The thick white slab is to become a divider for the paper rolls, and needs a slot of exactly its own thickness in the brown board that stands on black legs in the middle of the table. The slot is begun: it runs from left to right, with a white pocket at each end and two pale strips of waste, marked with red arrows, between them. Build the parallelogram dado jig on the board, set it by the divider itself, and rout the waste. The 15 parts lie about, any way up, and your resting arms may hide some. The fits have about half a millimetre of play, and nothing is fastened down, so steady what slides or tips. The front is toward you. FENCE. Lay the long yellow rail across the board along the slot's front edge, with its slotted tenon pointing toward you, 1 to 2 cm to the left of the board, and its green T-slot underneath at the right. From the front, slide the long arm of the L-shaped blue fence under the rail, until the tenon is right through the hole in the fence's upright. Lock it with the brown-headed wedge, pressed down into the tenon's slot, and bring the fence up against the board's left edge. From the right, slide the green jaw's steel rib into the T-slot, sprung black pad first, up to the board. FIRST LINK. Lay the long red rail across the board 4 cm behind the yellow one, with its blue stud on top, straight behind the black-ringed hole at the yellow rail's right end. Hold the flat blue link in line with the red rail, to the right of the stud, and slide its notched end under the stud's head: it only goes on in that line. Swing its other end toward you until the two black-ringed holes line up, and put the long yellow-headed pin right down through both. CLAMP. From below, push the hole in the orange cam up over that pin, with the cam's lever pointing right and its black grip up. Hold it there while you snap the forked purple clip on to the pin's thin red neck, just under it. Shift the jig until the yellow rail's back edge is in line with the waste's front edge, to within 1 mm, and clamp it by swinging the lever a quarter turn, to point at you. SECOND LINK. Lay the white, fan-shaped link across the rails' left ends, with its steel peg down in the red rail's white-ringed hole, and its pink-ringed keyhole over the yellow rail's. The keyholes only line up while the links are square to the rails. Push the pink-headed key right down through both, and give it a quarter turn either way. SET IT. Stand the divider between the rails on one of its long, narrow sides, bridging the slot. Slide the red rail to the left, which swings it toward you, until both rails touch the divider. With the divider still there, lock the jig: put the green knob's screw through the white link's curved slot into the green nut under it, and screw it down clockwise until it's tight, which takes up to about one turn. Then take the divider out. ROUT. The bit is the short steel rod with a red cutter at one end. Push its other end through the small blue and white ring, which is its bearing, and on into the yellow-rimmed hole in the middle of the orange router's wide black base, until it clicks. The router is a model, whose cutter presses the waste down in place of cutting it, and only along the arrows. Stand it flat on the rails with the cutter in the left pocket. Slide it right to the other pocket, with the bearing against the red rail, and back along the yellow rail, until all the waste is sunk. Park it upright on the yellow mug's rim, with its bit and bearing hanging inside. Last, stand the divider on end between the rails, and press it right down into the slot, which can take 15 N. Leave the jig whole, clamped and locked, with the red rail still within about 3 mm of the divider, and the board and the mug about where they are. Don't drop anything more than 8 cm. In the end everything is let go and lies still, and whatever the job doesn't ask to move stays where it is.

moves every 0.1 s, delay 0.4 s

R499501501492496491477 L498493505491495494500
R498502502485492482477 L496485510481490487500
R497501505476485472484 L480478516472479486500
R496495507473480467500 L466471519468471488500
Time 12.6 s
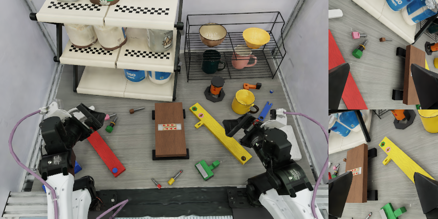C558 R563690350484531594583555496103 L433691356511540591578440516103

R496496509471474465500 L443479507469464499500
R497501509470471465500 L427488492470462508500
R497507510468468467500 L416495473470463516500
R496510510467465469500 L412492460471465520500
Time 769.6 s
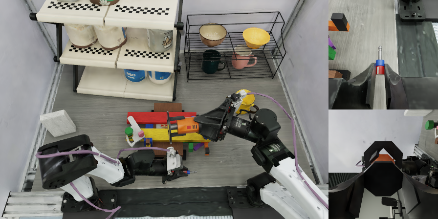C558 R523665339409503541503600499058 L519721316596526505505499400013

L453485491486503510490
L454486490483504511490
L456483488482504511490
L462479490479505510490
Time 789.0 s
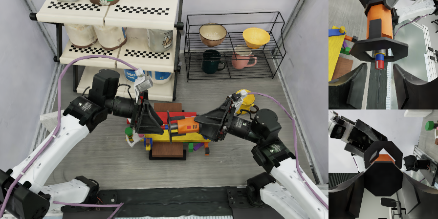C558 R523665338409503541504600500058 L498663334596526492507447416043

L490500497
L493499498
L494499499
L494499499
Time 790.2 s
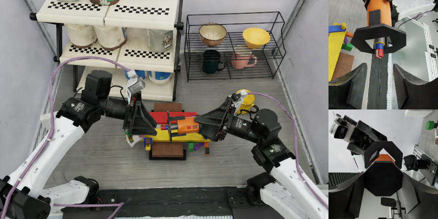C558 R523665338409503541504600500058 L494663333596526493507448415043

R497502506503499494490 L441504506502492509519
R492504510505497488490 L432517505502487516500
R486506514508494481490 L429536503501481525500
R482508513510492476490 L427546502501476531500
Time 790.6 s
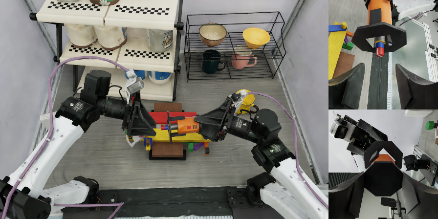C558 R523665338409503541504600500058 L491662334596526495509449414060

R481512510512490472490 L425551505502472535500
R481517506512489470490 L422550509504470538500
R483517506513489469490 L423550512503470537500
R485520507512490469490 L424552516500470535500
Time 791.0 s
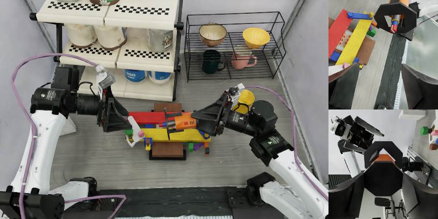C558 R521665343409510540513599504058 L470663340592537516532457415070

R486522507512490468490 L434546518499473530500
R487522506511490468490 L441538519501477526500
R488521505511489468490 L460526515501484518500
R489519505511489468490 L473516511501490512500
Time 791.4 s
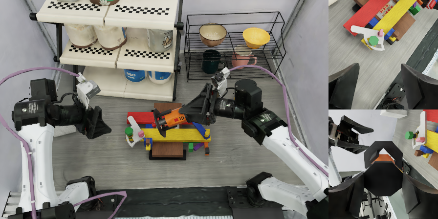C558 R513665348410528534536591518058 L449673343567560544567478429070

R491519505511489468490 L485511508500494507500
R492519505511489467490 L490510505499495504500
R494519505511489467490 L492510504498496503500
R495518505511489467490 L493510503498496502500
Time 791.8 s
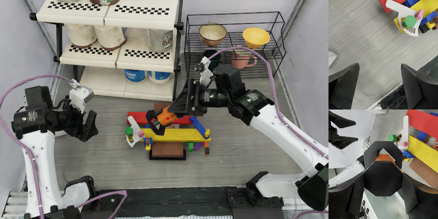C558 R506668353418548531557576533058 L435682346543571555582495442070

R497518504510489467490 L495508502498497502500
R498517504510489467490 L497506502
R501516503509490468490 L498503501
R503515502508491470490
